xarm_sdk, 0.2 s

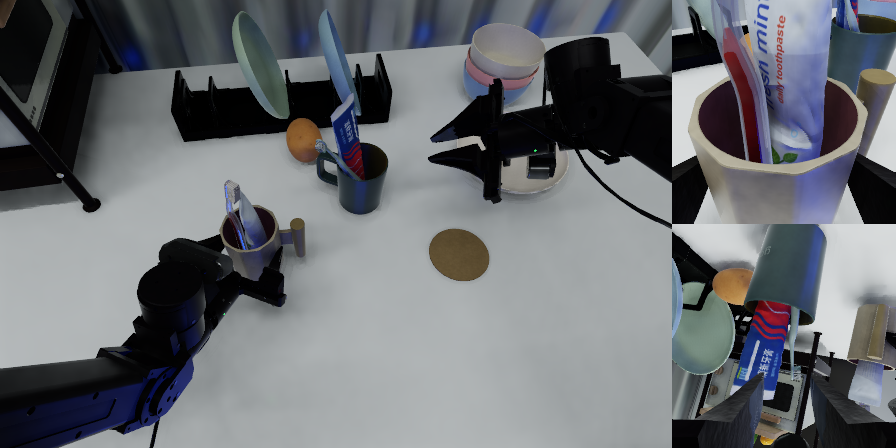R 458 -178 176, 37 77 -52, -93 30 -21, 30. L 399 95 72, 83 -45 -33, -48 -88 0, 80. Camera 82 15 598, 54 -7 -84, -14 -99 0
right.set_servo_cartesian([458.4, -178.3, 175.7, -158.1, 56.2, -89.4])
right.set_gripper_position(288)
left.set_servo_cartesian([399.1, 94.8, 71.6, -179.9, -70.8, -28.8])
left.set_gripper_position(777)

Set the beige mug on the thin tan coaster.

right.set_servo_cartesian([422.7, -209.8, 192.9, -129.7, 40.6, -65.2])
right.set_gripper_position(295)
left.set_servo_cartesian([378.6, 60.3, 83.3, -179.9, -72.6, -32.4])
left.set_gripper_position(381)
